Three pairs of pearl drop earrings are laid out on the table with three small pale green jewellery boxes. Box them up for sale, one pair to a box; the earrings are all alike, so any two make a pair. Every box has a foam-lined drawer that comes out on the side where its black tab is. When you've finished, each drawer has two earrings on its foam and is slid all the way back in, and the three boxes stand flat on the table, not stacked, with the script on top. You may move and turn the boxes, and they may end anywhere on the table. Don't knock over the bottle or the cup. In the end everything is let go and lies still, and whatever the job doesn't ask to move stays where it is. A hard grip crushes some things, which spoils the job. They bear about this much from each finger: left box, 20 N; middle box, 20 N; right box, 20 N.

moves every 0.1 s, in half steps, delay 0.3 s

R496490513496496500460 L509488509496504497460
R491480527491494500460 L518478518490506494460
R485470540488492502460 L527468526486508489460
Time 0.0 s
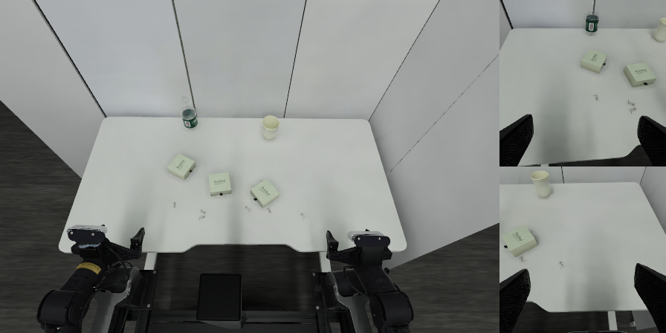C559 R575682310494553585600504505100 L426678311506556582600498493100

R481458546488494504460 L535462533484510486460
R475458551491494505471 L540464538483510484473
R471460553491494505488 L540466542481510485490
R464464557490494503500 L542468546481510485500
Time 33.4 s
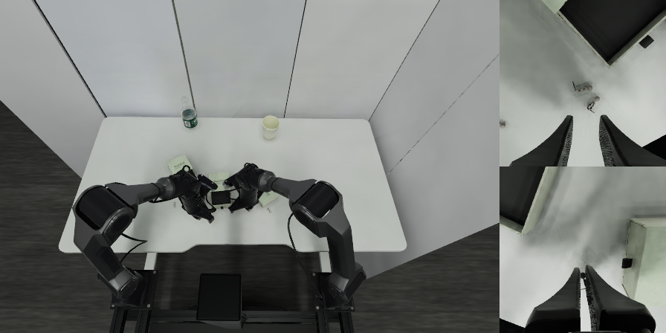C559 R510730347500600499580501560004 L465728341498600498577500437025

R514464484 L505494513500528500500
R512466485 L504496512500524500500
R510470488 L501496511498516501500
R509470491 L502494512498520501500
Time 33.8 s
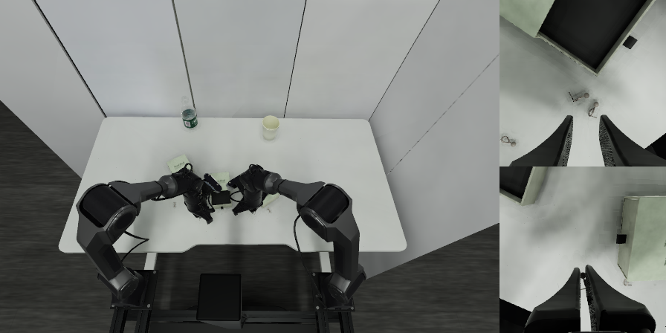C559 R513727343500600499580501560004 L466728343497600498565500424025

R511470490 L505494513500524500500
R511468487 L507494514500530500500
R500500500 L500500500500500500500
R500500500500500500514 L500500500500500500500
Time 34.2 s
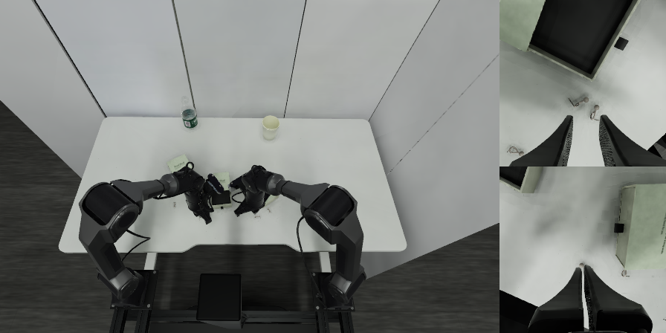C559 R515725342500600499580501560002 L467728344497600498554500416025

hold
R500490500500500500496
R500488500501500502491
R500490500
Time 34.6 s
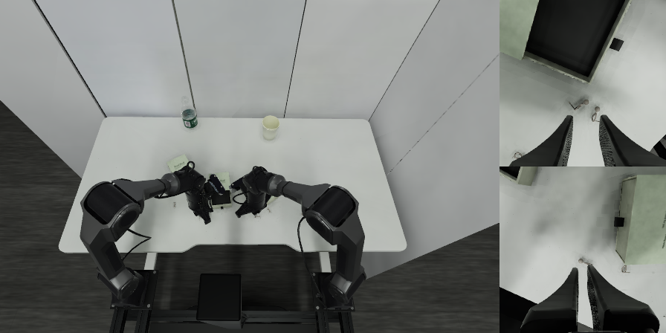C559 R516726341500600498580501560011 L467729344497600498551500414025

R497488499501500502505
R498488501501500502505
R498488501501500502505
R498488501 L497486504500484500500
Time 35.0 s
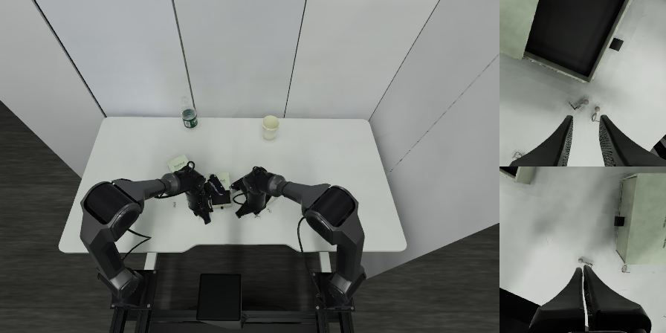C559 R516726341501600498580501560001 L467729344497600498551500414025

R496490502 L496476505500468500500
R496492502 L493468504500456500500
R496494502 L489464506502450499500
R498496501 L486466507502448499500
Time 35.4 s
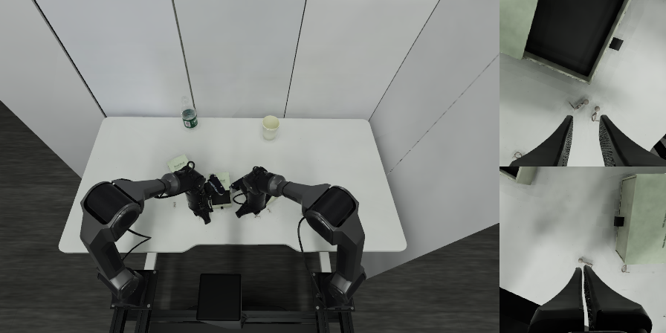C559 R516725341500600499580501560001 L467728344496600497554500416025

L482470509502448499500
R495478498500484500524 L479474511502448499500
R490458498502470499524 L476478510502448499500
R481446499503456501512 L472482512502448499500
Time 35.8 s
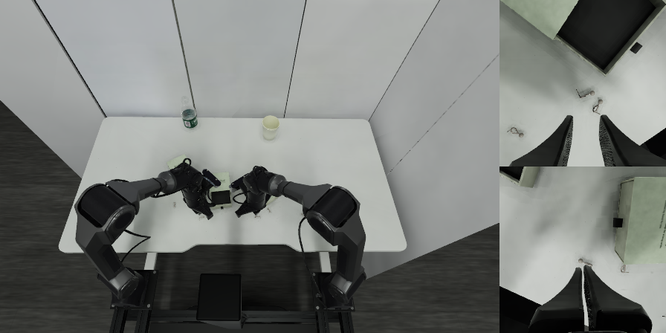C559 R516725341500600499580501560001 L465724345496600496575500433025

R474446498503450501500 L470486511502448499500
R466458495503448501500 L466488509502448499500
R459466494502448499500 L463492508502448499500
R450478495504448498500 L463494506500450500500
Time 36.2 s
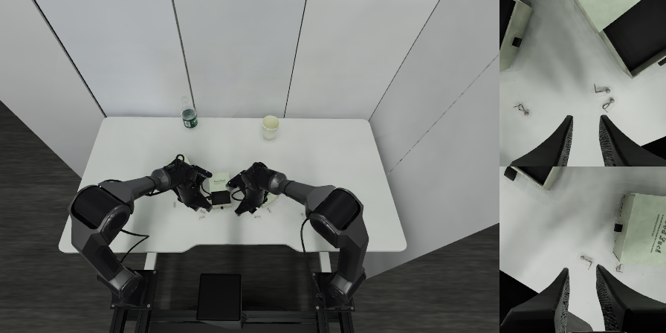C559 R513717342498600500568501573025 L461722347497600497590501456025

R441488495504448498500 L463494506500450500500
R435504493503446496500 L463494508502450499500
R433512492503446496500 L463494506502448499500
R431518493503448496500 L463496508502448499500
